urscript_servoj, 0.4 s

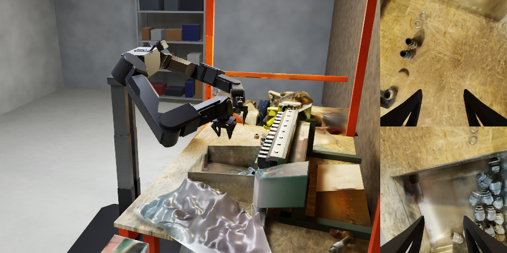R joints -52 37 59 -98 -64 18 87, 536 -135 186, 8 20 -98, 93 -36 0, 52. L joints 59 -43 -73 79 60 -44 -50, 578 170 142, 9 -46 -88, -98 -20 0, 57. Torso joints 37. Base. Camera 677 -1689 797, -18 92 -34, 98 19 0
servoj([-0.9043, 0.6539, 1.0281, -1.7180, -1.1198, 0.3196, 1.5163]) # right
rq_move(121) # right
servoj([1.0294, -0.7531, -1.2706, 1.3812, 1.0546, -0.7645, -0.8690]) # left
rq_move(110) # left
set_torso([0.037])
set_base([0.000, 0.000, 0.0000])

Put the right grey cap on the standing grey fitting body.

rq_move(106) # left
set_base([0.019, -0.006, 0.0080])
